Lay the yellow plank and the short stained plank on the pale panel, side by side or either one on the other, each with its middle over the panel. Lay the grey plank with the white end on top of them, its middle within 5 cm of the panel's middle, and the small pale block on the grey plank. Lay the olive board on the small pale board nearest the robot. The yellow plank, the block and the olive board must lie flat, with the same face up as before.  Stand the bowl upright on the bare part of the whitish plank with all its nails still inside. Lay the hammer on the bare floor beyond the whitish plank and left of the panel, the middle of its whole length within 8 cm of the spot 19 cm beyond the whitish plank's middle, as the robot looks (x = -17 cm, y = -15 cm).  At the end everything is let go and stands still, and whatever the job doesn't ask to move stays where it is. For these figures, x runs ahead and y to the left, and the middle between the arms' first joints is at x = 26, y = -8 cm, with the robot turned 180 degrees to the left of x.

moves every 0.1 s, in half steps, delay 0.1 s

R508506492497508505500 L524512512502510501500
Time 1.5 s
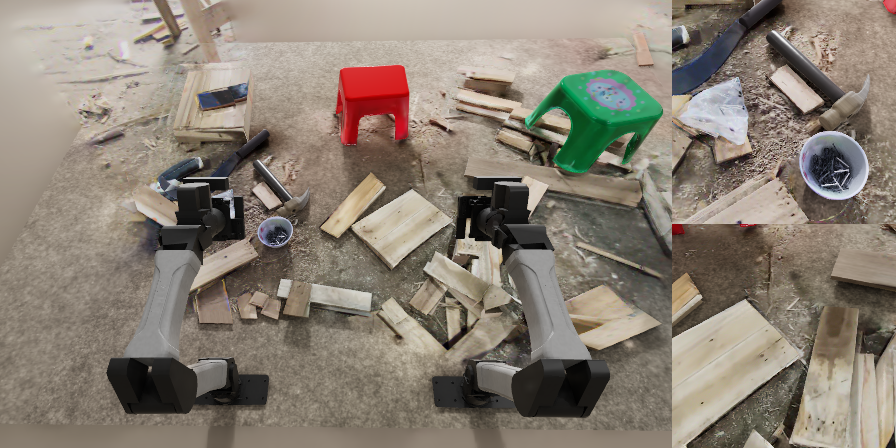C556 R582694374501569573600502497073 L428694375503566575600498497075

R516514481494518510500 L547524527505520503500
R522520473491524513500 L567544532503528503500
R527528463488530516500 L573572526495530505500
R526536460484532519500 L577596523489532507500
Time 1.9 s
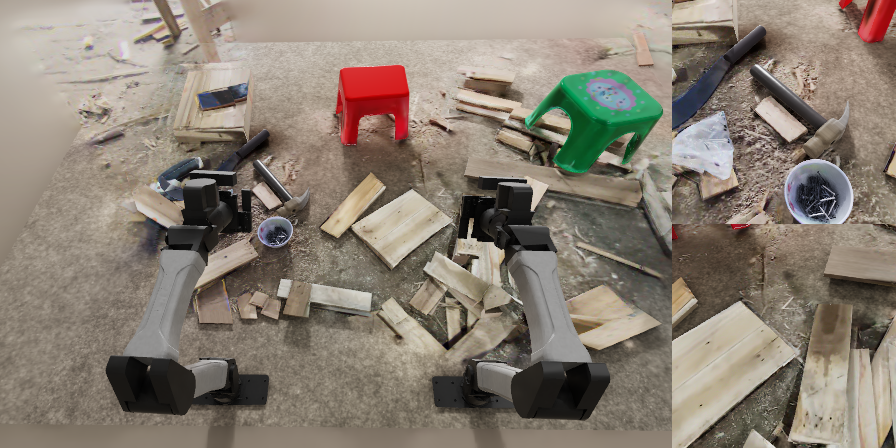C556 R584693372503569573599505491073 L435690382509557582599500489075

R528544457484534519500 L577602523488534508500
R526548458482534519500 L577598523488534509500
R526548458482534519500 L576596521490536509500
R518540468485526514500 L556586507488526508500
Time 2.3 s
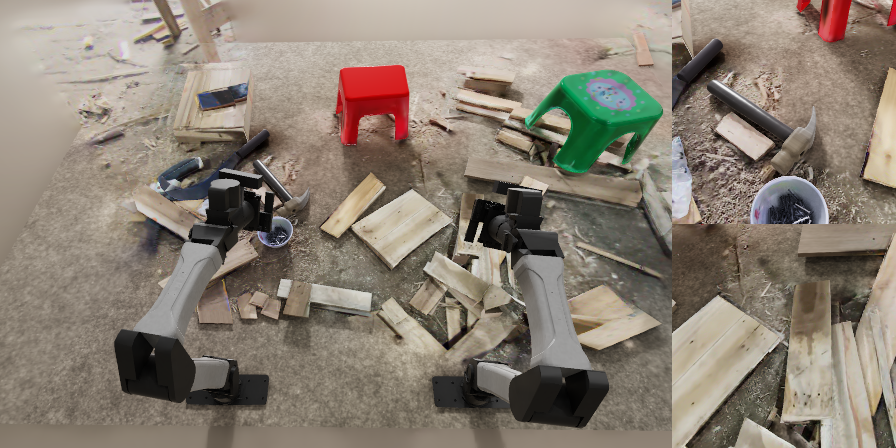C556 R588696368507572569596513477073 L446697389521554582596503473075

R518540466485526514500 L555588506488528508500
R520542461483528515500 L561586512490530509500
R525546456482532517500 L574594519492534510500
R518540466485526512500 L555590506488528509500
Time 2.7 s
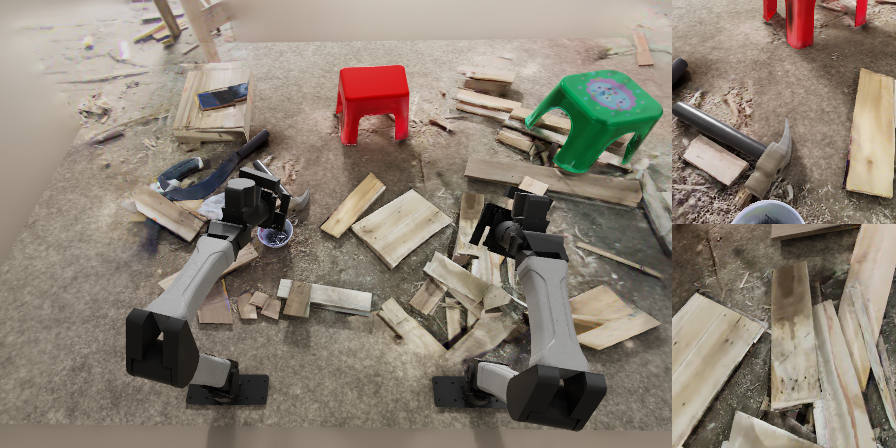C556 R591699364510576564592517465073 L456702394530551580592507461075

R516538467487526514500 L555590504488528509500
R519540462485528514500 L560588508490530509500
R525546454482532517500 L575594515492534510500
R515540465485524514500 L557584505490528509500
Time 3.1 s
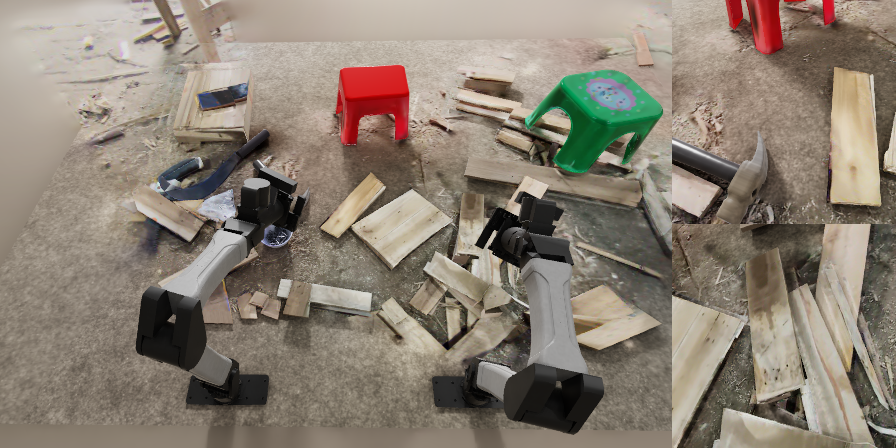C556 R595701360513579560586521453073 L465708399539551577586510450075

R513540465485524514500 L558574509494528508500
R515540463486526516500 L565564517498530509500
R519544455484530519500 L577570524498534509500
R511538464486524516500 L560560515498528507500
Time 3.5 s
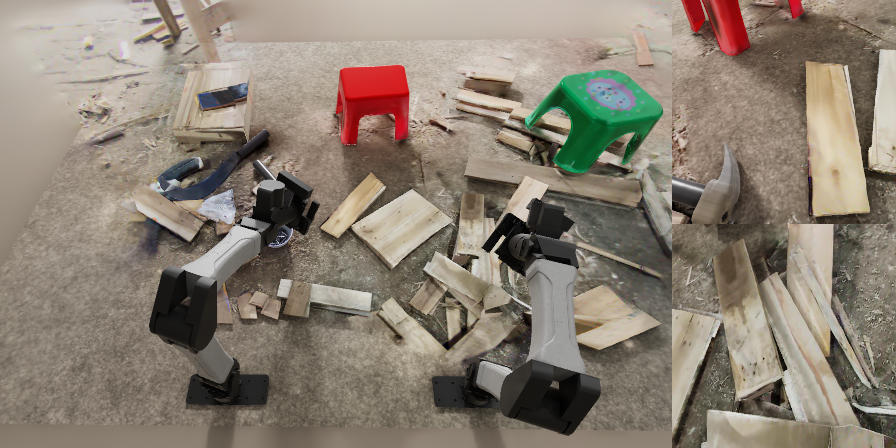C556 R599704357516582554578523442073 L474716403547551572578513439075

R507536465486522518500 L561554517500528506500
R507538465486524518500 L567552523502530506500
R512544459485528521500 L581558530504534507500
R505540465486522518500 L564560514498528507500
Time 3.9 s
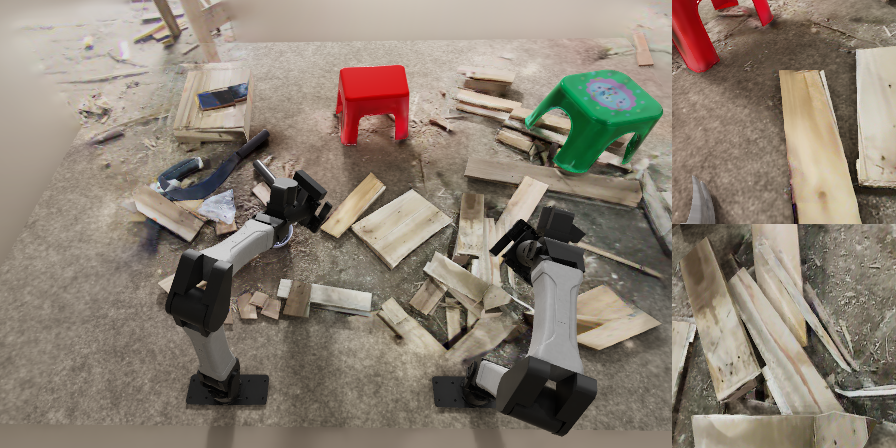C556 R602707352518586548568525431073 L484721409556549566568517429075

R502538470488520518500 L559560511498528507500
R499534473488516516500 L558554515500526506500
R498536471488516516500 L561552517502526506500
R497536474488514516500 L556554509500524506500
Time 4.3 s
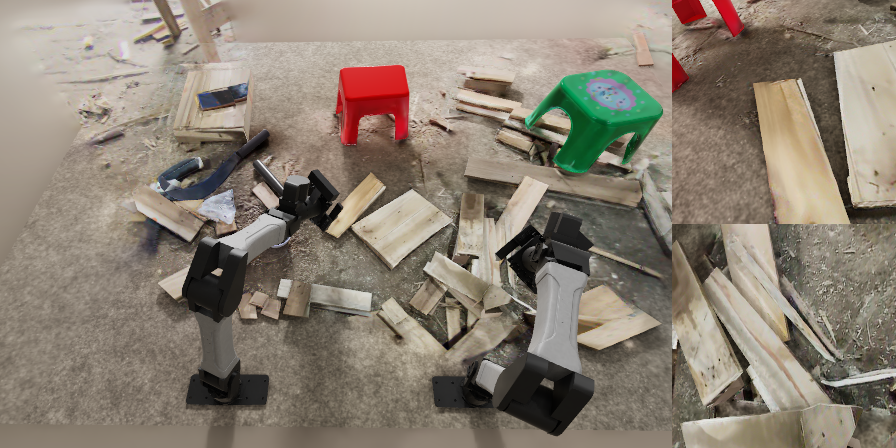C556 R604708350518587546562526426073 L491725413562549561561520423075

R496536476488512516500 L547552504497520505500
R492532479489508513500 L538548504497518505500
R489532484489506511500 L532544504497514505500
R489532484491504511500 L529544500495512505500
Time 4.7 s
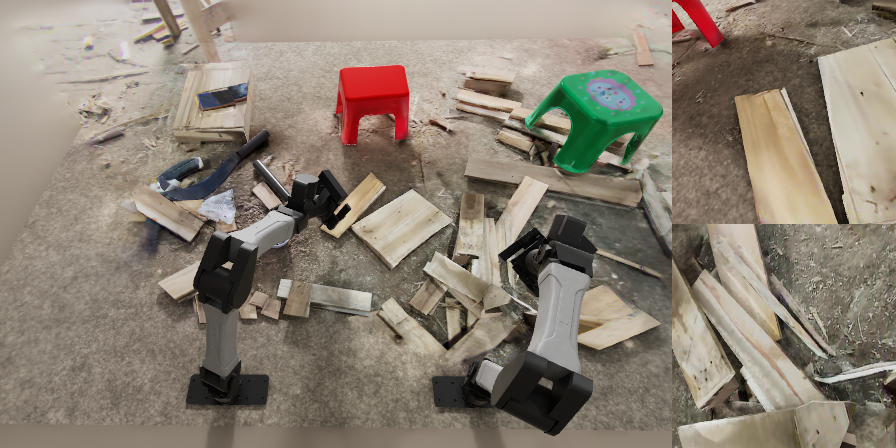C556 R605709349518588544558526423073 L497728416566549558554522419075

R489532484491504511500 L529546498495512505500
R489530484491504511500 L528548496495512504500
R493522489492504508500 L526550495493512504500
R494512493495502505500 L525552493493510504500
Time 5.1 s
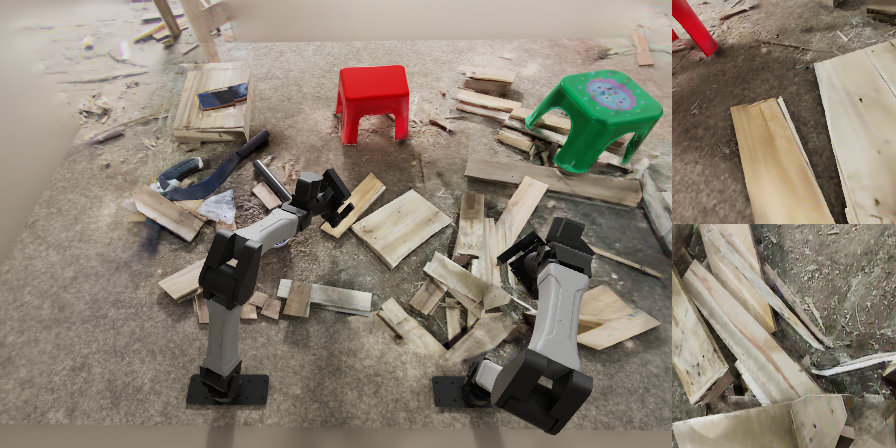C556 R604712347516590541557526422073 L500728418567548556552524418075

R497506497 L521546492493508504500
L518544489493508504500
L514542490493508504500
L511542489493506504500
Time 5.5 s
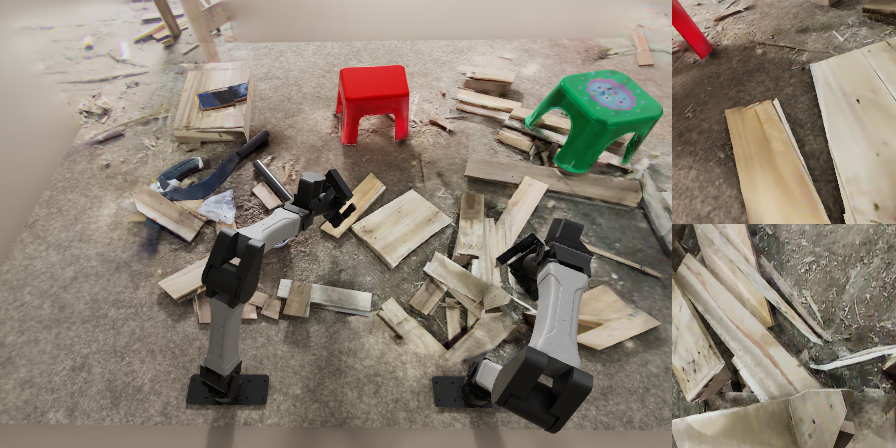C556 R604713347515590540556526421073 L501729418568548555550524417075

L511544489491506505500
L511544489491506505500
L509538489493504504500
L506524490495502504500
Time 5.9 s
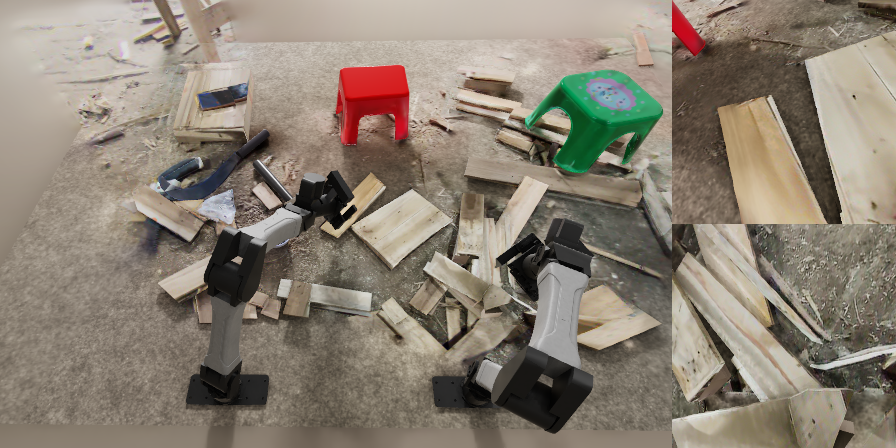C556 R604713347515590540556526421073 L502732418569550553549523416075

L503510495
L498504499
hold
hold
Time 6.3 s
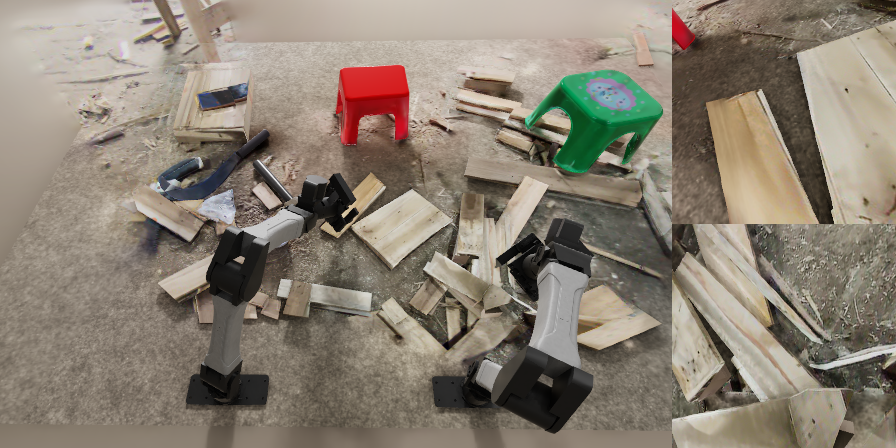C556 R604713347515590540556526421073 L503734417569551552547522415075

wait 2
R502526499488500503500 L491514490495500504500
R506550500477500508500 L485528481488500509500
R506568498470500512500 L479538475483500513500
R507568494470500510500 L475538476483498515500
R506558492473500507500 L476530482487496514500
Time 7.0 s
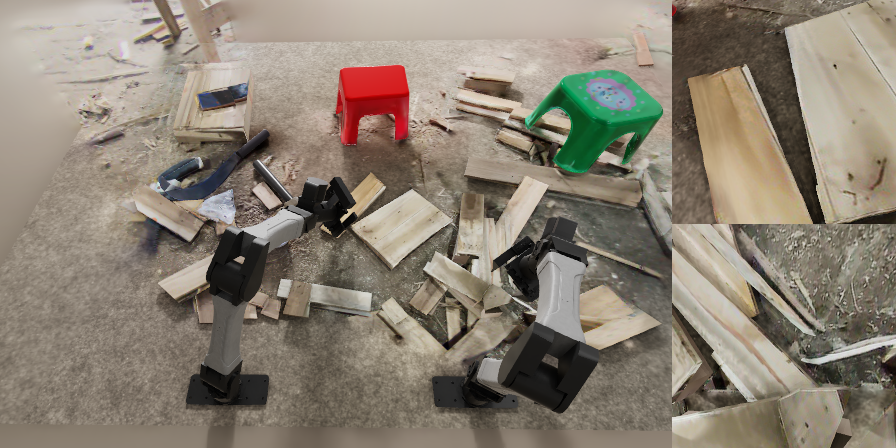C556 R604721347508596528554520418073 L501739412566559546546517413075

R506554490475498507500 L475526486489494513500
R506548490477498506500 L476518494495492512500
R505546488479498506500 L477514500496492509500
R506538490480498503500 L474508511498482509500
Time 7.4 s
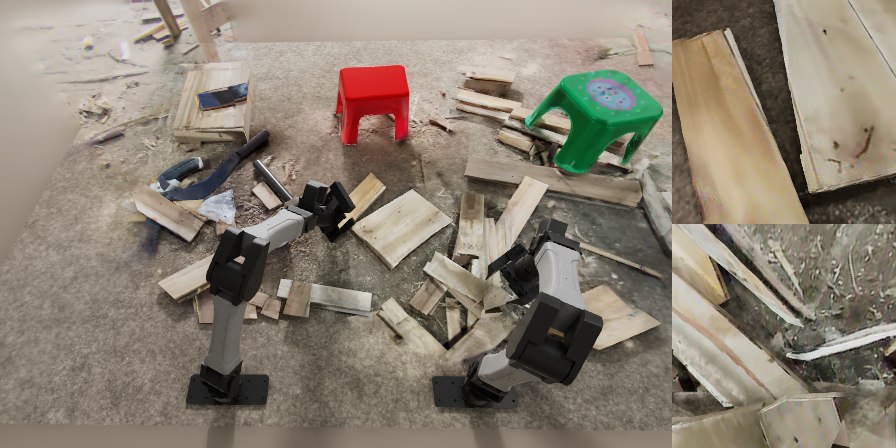C556 R603731346501599514553512416073 L498743409562566542546513412075

R506534490482498503500 L470506519500472506500
R506526492488498501500 L467504522495460504500
R507518496491498498500 L465506518489450499500
R508508498495498497500 L468508511486448495500
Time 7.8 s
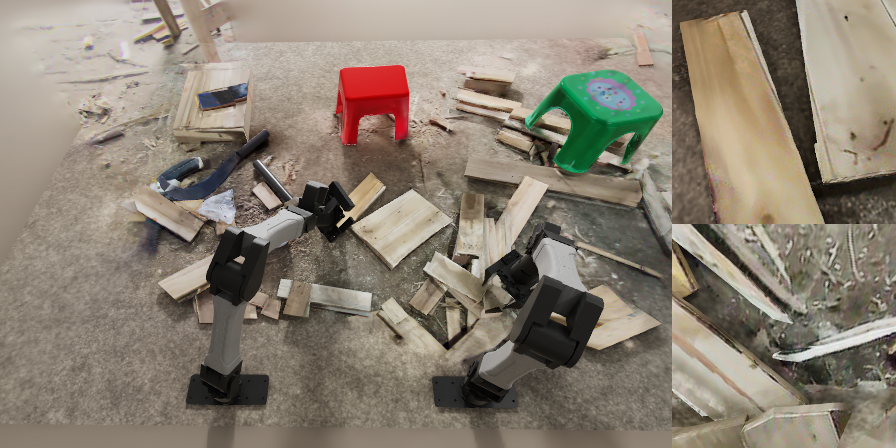C556 R603736344496600505552507415073 L495744409556569546553513416075

R508504500 L468510505484448494500
R508502500 L471512500482452495500
R508500500498496494500 L470514498482454495500
R508500500 L475510501486458494500
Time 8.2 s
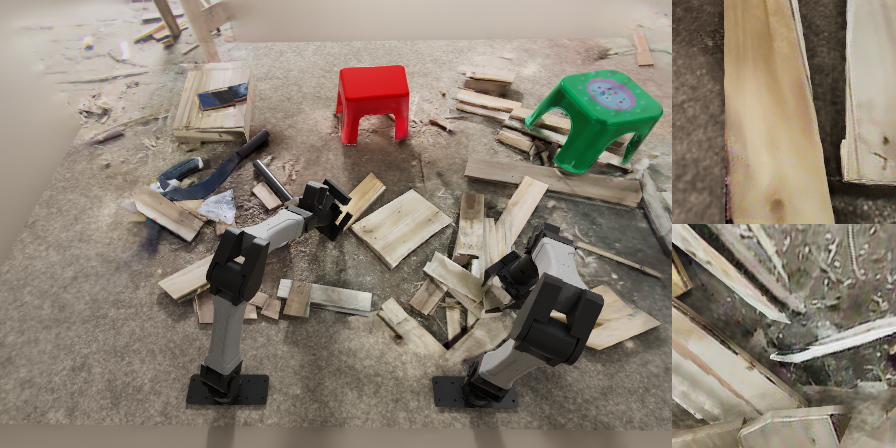C556 R603737344495600504552506415073 L492745409548571551570505428075

R508500500 L480506503490462492500
R509500502 L483504505493472496500
R505500503 L485504504496480499500
R505498503501498498463 L485502504498484501481
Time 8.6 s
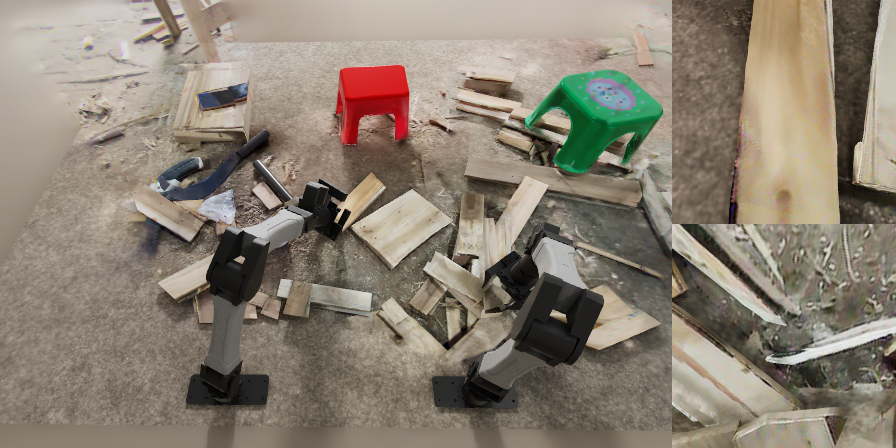C556 R603737343497600503553504415073 L491746408543573553579498438075

R504496505502498499463 L487502506501488502481
R502496506502500499478 L487502506501490502485
R502496506502500499482 L487502506501490502485
R502496506502500499482 L488502503501490502485
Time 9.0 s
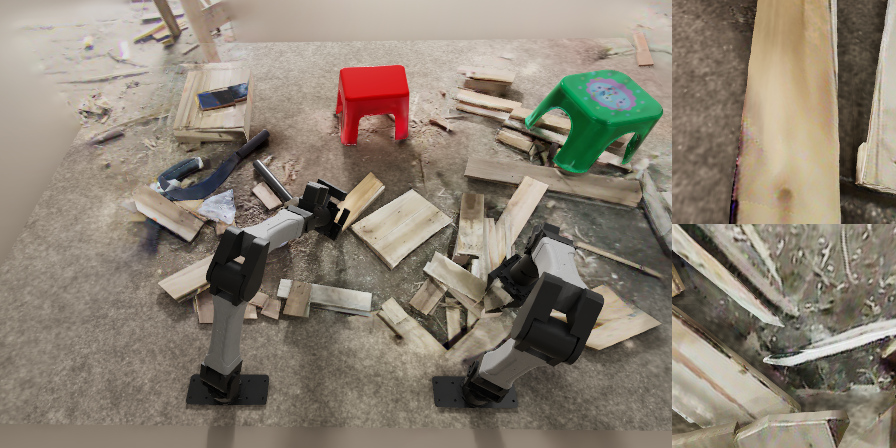C556 R604738343497600502553504415055 L491746408542573554580498440071

R502496506502500499482 L488502503501492502490
R502496506 L490502503
R501496504 L492502502
R501482504 L494488500
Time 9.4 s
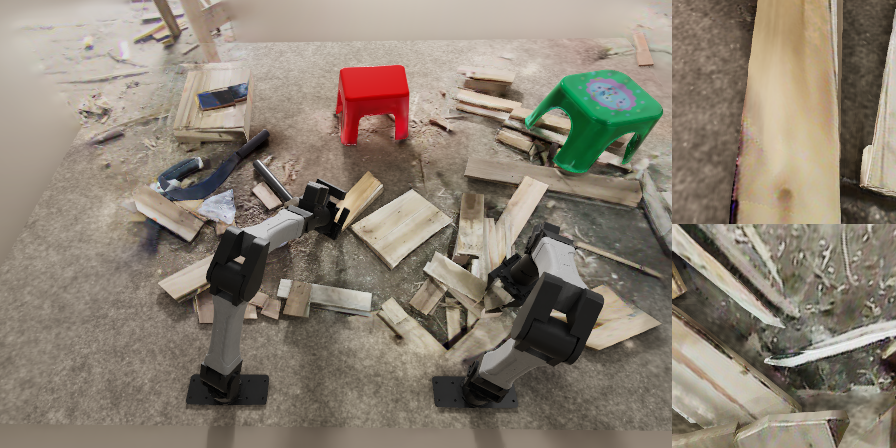C556 R604737344498600503553504415055 L491746408541573555581498442071

R501470502 L496476499
R478456502 L496452501
R452448499502502499490 L496428501
R427456497 L502414506
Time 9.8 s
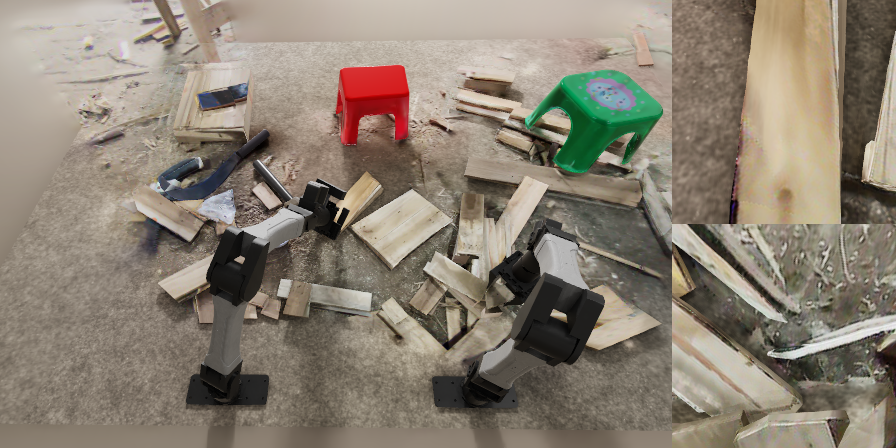C556 R602733343497600501554503416055 L489746407538576553582498443071

R418466504507508496490 L509402510509502495490
R413480499503512497490 L514394513512504492490
R435492489498514499490 L517400516516504489490
R435502481496514499490 L519408518517506487490
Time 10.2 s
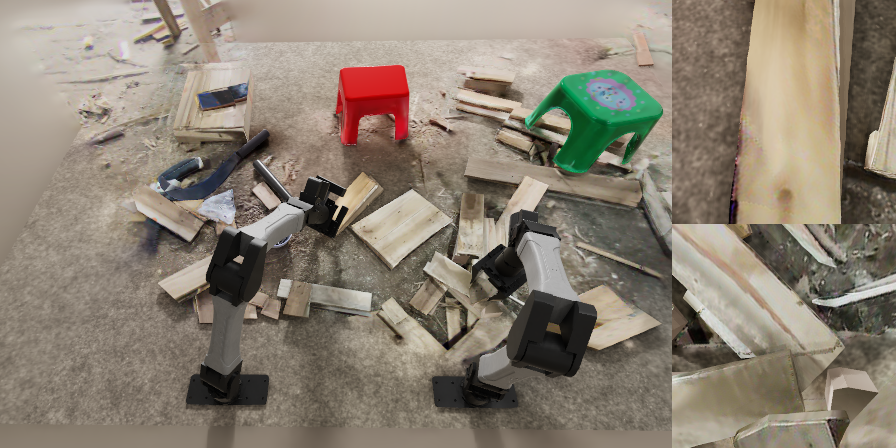C556 R590727345498600504556505417055 L487743406534579551583500445071

R428504478496514499490 L521416515515506486490
R411502479496512499490 L520422513513508486490
R435502481496514501490 L522422513513508486490
R436504480496516501490 L522424511513508486490
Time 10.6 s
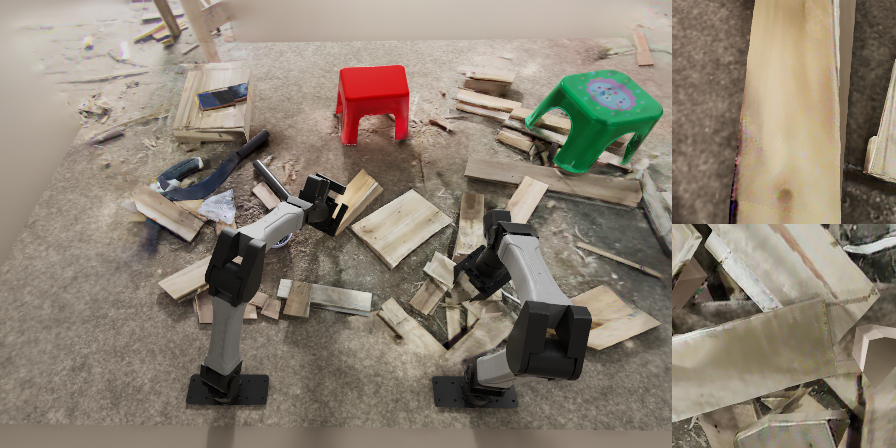C556 R578727344498600503556503417055 L487741407534579552583501445071

R430504478496514499490 L519432509513506488490
R413502476496512499490 L516452504508506492490
R438504480496514499490 L511482501503506495490
R441502481496516499490 L506506498
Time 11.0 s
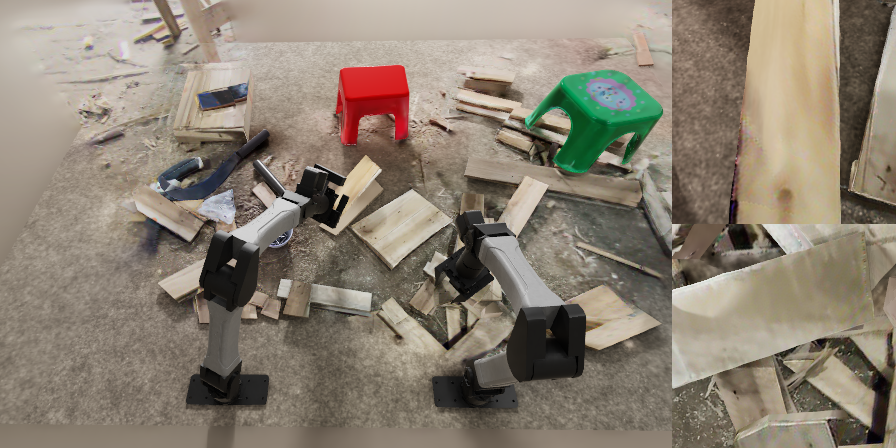C556 R566727343498600502555502417055 L489730409538573557583500444071

R433502481496516499490 L500516494
R416502481498514499490 L499516496
R441502489498514501490 L497516497
R443500495498516501490 L497516497
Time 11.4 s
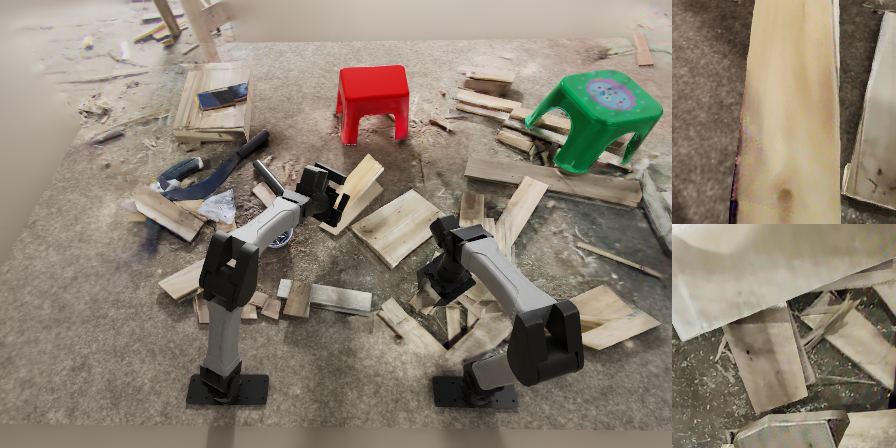C556 R554727340499600500554501416055 L490730409540572556582499443071

R439498498498514501490 L497516497
R432496496498512501490 L497516497
R443498495498512501490 L497516497
R460498497498512501490 L497516497
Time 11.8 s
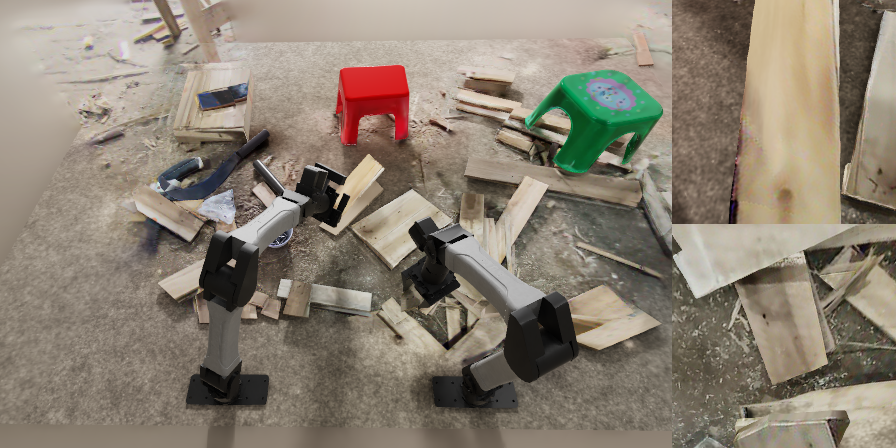C556 R543727339499600499552500414055 L490730409540572556582499442071

R468498496498512501490 L497514497
R470498496498510501490 L497514497
R470498496498508501490 L497514497
R474498495498506501490 L497514497
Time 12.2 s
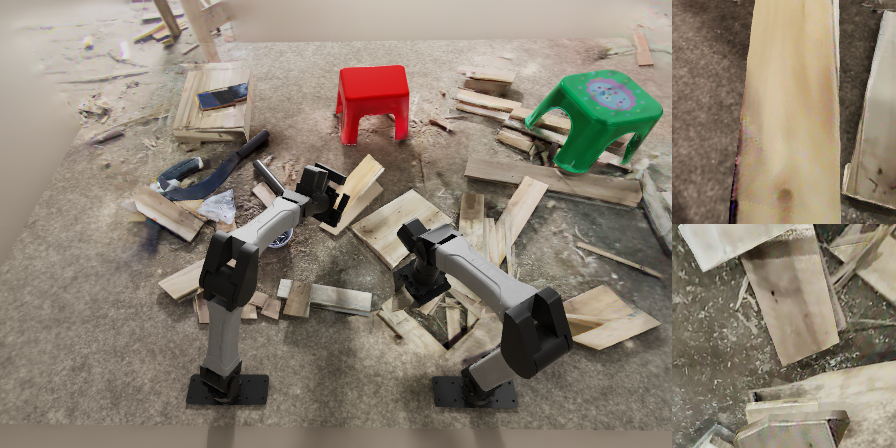C556 R539726339499600499550500413055 L490730409540572556582499442071

R476498496498506501490 L497514497
R478498496498506501490 L497512497
R478500496 L498510499
R480500495 L498508501
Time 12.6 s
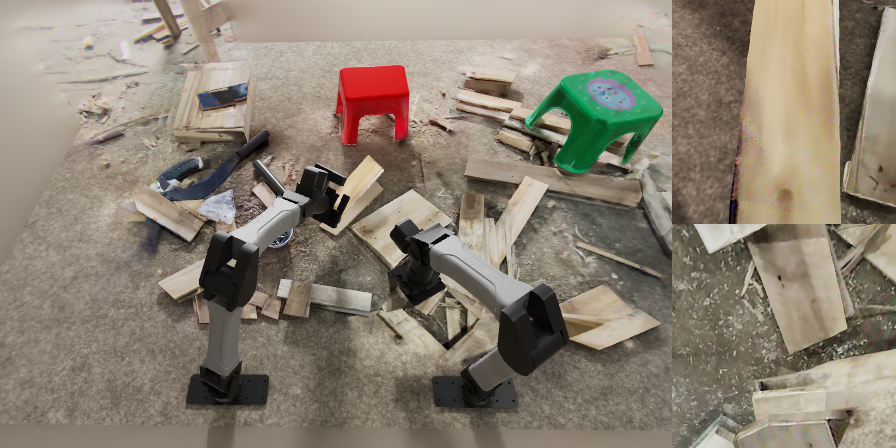C556 R536726339499600499549500413055 L490730409540573555582499442071

R486500495 L498506501
R491500496
R493498496
R493498496
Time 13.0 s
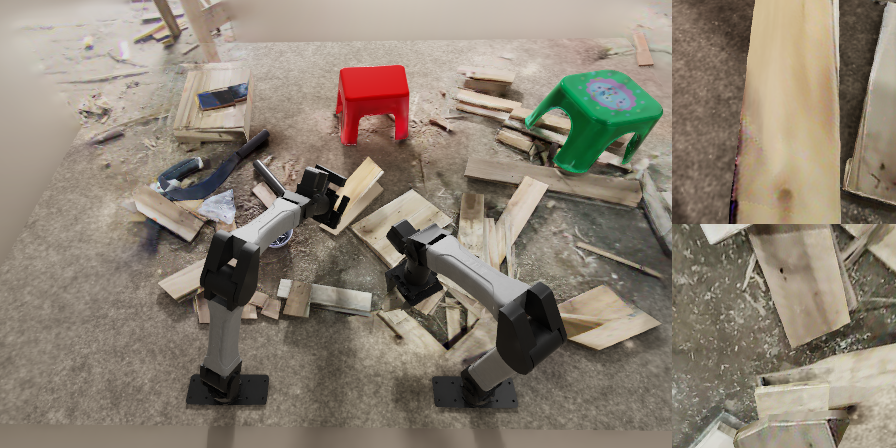C556 R535726339499600499548499412055 L490732409540574555582499442071

R493498496
R495500497
hold
hold
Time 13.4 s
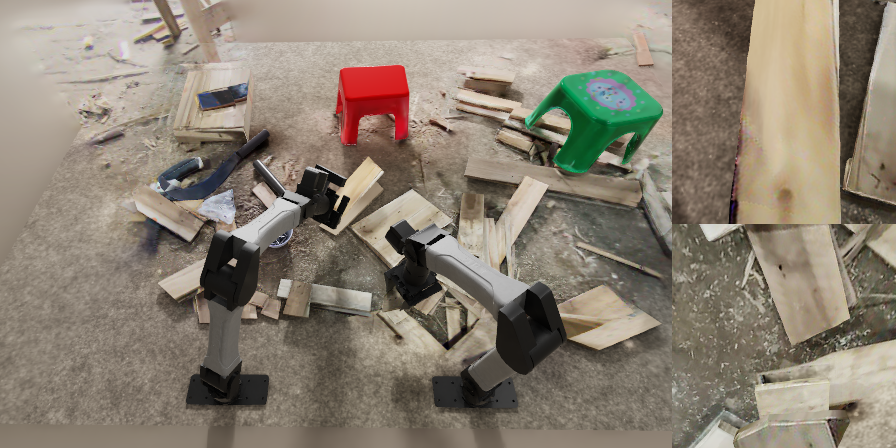C556 R534726339499600499547499412055 L490732409540574555582499442071

hold
R501508498 L521500486498502501490
R503516497498500499490 L544504471497504503490
R505524495 L563506458497508503490
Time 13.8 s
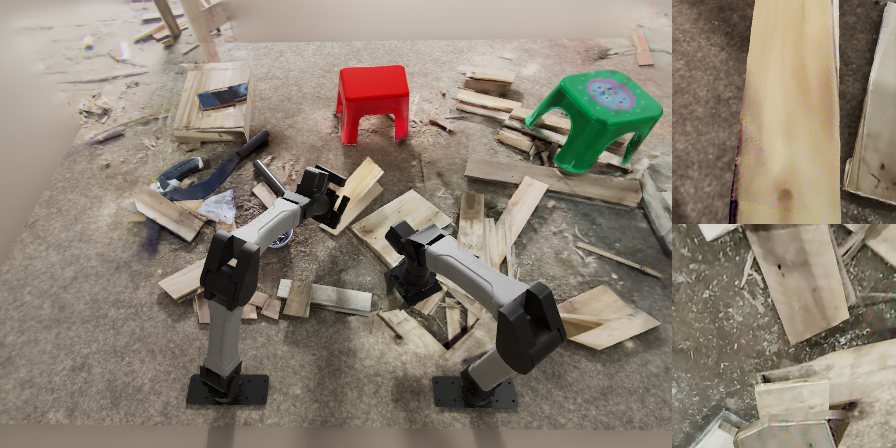C556 R534726339499600499547499412055 L490732408540574555581499442071

R506532492 L583506446494510502490
R508536492 L588506443494510502490
R511532489495498497490 L562502462496504499490
R511528489495498497490 L559496472498502499490
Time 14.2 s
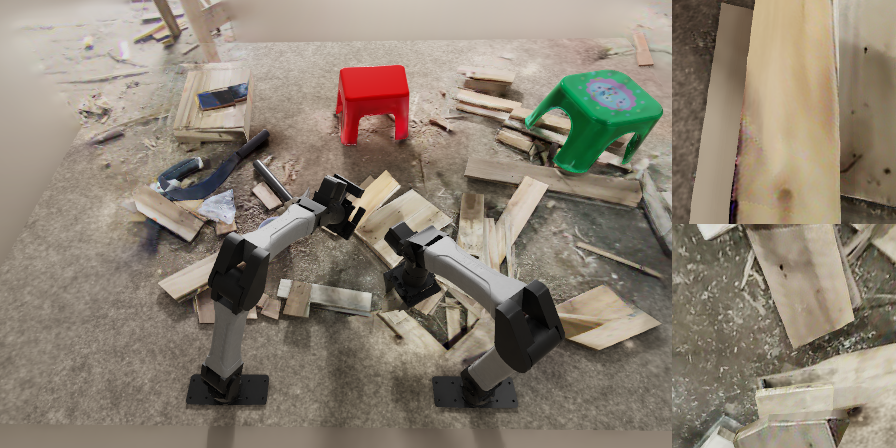C556 R534729339500600498547499412055 L503735398542577548576499435071

R510528491 L562492470498502499490
R512528491 L573490465498502499490
R511526489495498497490 L568482475
R511526489495498497490 L567478480503502495490
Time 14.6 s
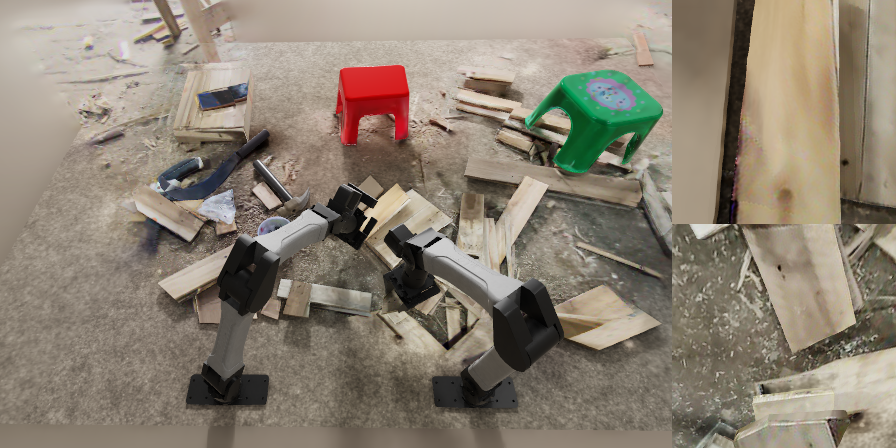C556 R534731339500600498547498412055 L509738393541580544574499433071

R512528491 L556478487503500495490
R512526491 L544478494503498495490
R512526491 L543482492
R512528491 L543484492503500495490
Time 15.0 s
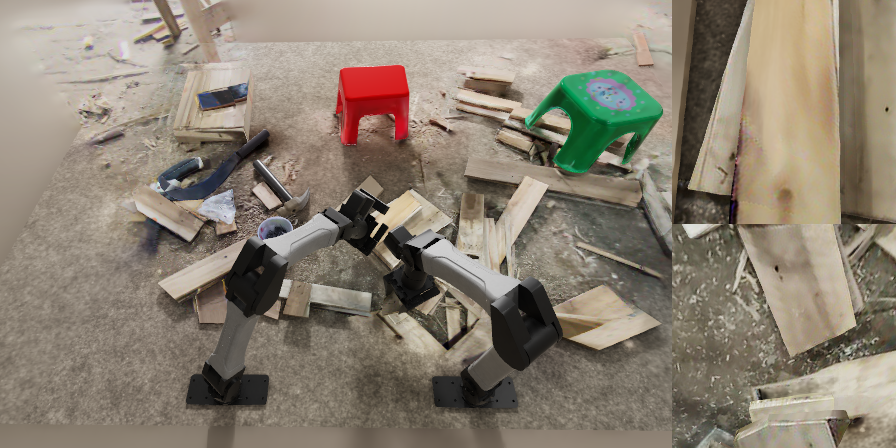C556 R534732339500600498547498412055 L515739389542581542572498431071

R512526491 L536480496503500495490
R512526491 L534482497503500495490
R512526491 L532486497503500495490
R512526491 L534490497503500495490
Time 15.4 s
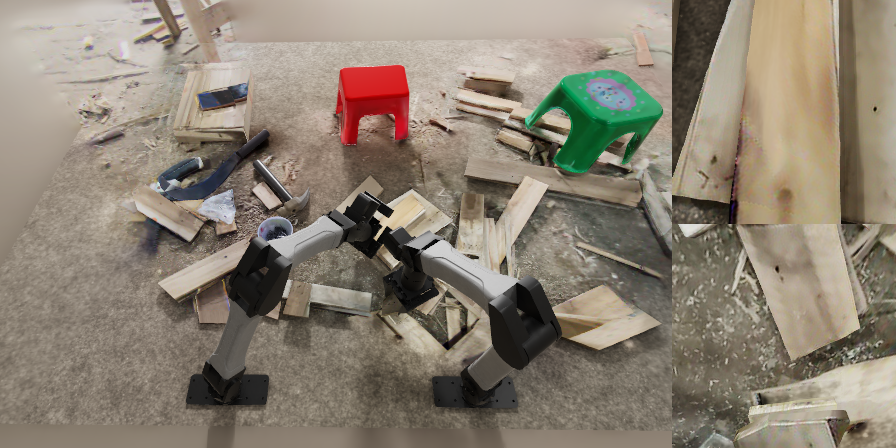C556 R534734339500600498547498412055 L518741388542581541572499430071

R513526488 L532494497503500495490
R512524491 L531498498502500493490
R512524491 L527500499502500493490
R512524491 L526504497502500493490
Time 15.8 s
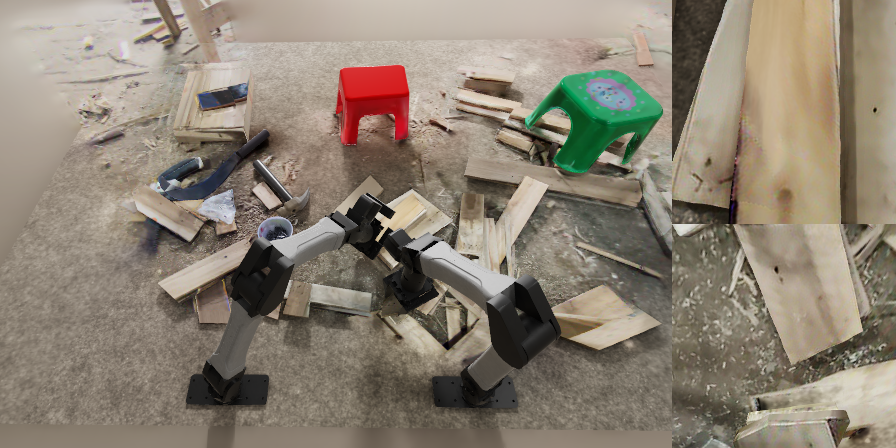C556 R534736339500600498547498412055 L519742388541581542572499431071

R512522491 L521504492
R512518491 L516504489
R512516491 L515504488
R512516491 L515504488
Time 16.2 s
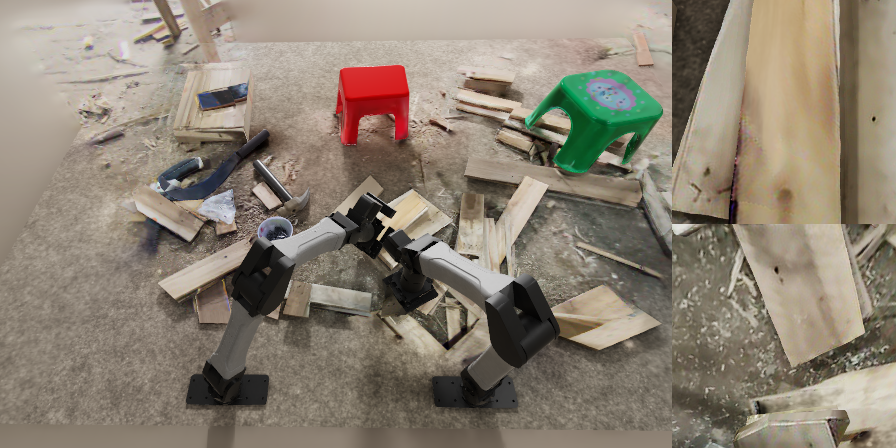C556 R534737339500600497547498412055 L520742389543580543572499430071

R512516491 L515504488
R510512491 L515504488
R505506496 L515504488
R504502499 L515504488
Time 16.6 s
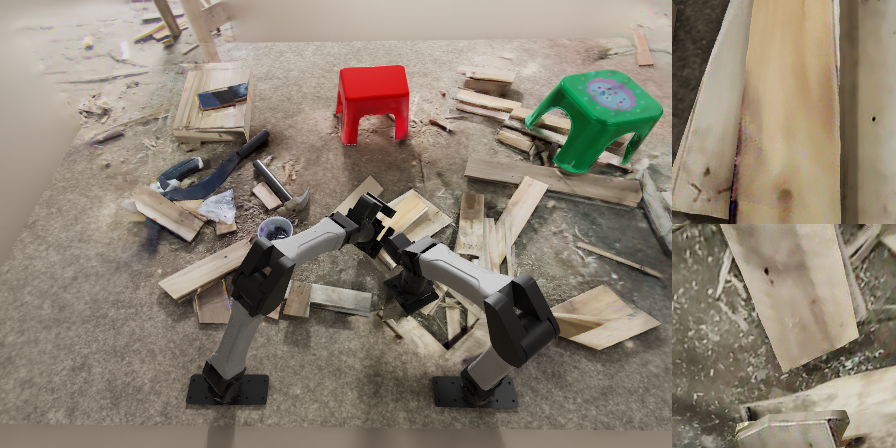C556 R535739337501600496548496412055 L520742389543580543572499430071

R502500501500500500521 L515504488497500497514
R502500499500500500521 L515504488
R502500499500502500518 L516504489
L516504489
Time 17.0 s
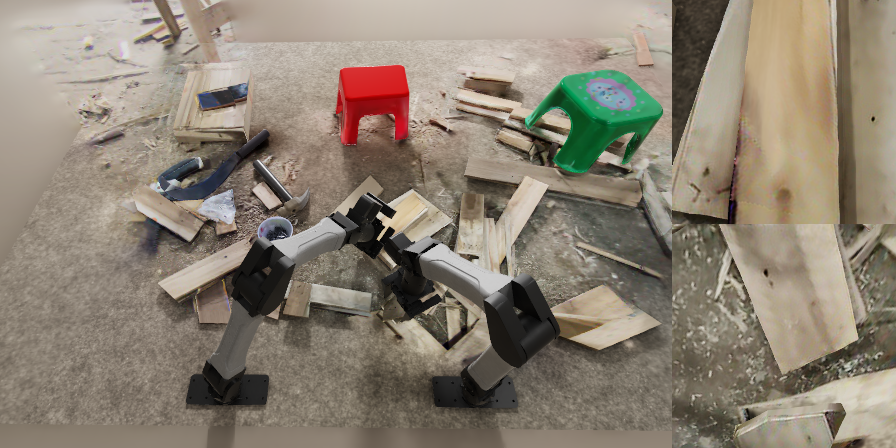C556 R535739337501600496548496412076 L520742389543580543572499430072

L514504490
L512504491
L512504491
L510504491
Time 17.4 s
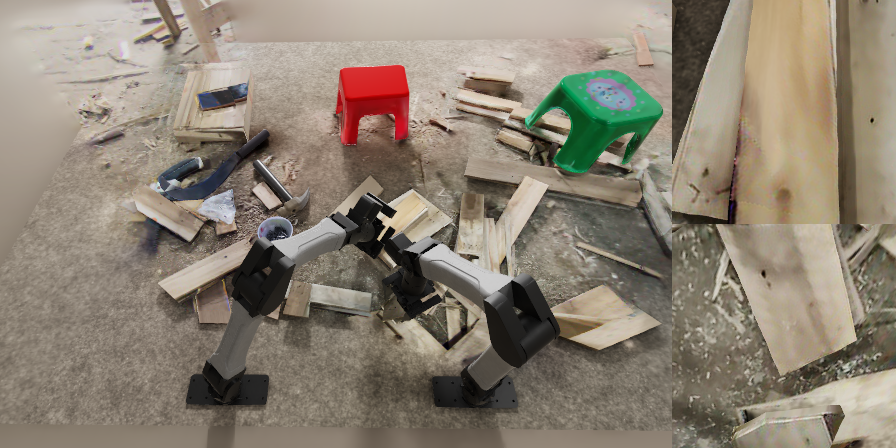C556 R536739337501600496548496412075 L520741389543579544572499431072

L508504492
L508506492
L508506492
L508504492
L508506492
L508506492
R499476502 L503484487
R499452502 L497464482
R505428519506494498500 L487438477
R508412543515488500500 L478412471498500501500
R524428566519478495500 L461392486501494496500
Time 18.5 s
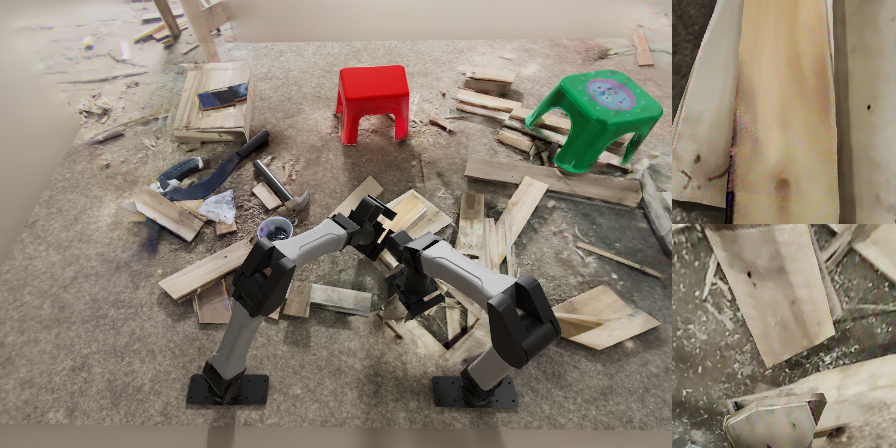C556 R537733336503600493547492412075 L519742385540583540573498431072

R543450573522468488500 L449376502504490491500
R542472561517468487500 L452388513507490488500
R546486554514466482500 L434410516502486491500
R548496553513464480500 L411430516496482495500
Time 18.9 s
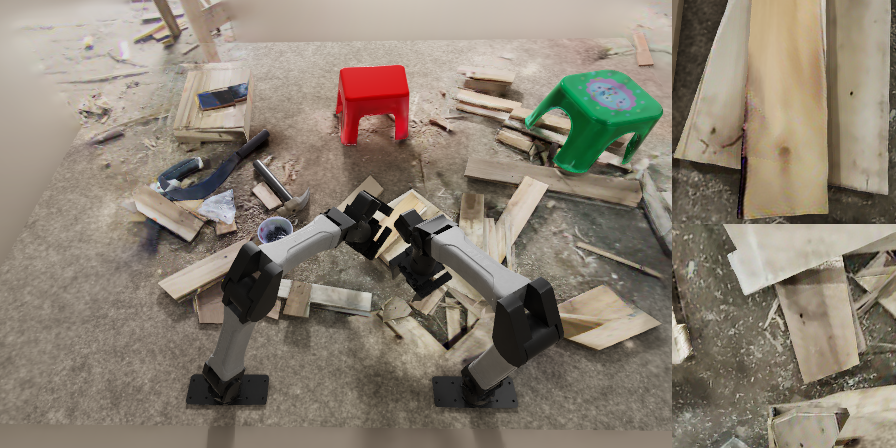C556 R541726346505600503555500417075 L515732382540583539575496433072

R551496559513464478500 L398440513491480498500
R551494567515464479500 L394442513491480496461
R551494571517464479500 L395442512492480494461
R552496569517464479500 L397446510492480494474
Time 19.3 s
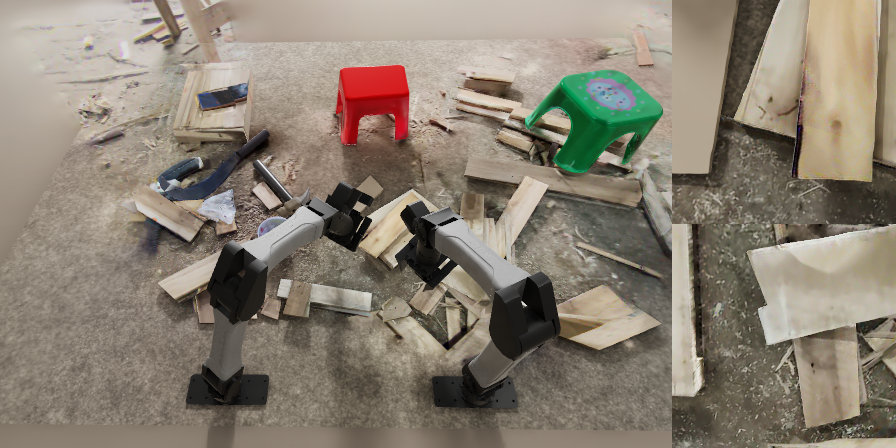C556 R549726354512599510566500425075 L501729383534586537581493442050

R553496566515462477500 L396448508491480496494
R553496566513462478500 L398452507491480496508
R551496567513462478500 L398454507493480496500
R551494567513462478500 L398452507493480496500
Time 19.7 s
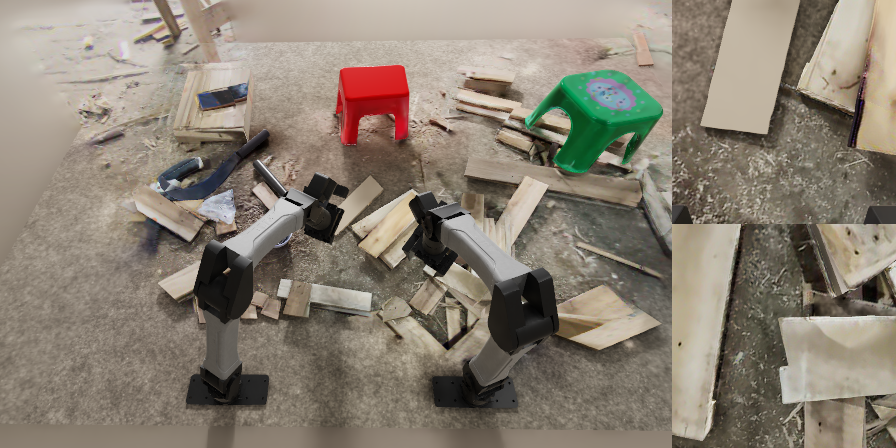C556 R556726363516596521576501435075 L487727384529590533588489453031

R553494566512462476500 L395454504493482496500
R553494564512464476500 L398454505495482495500
R553496564512464476500 L400454505496484495500
R553496564512464476500 L397454503495486497500
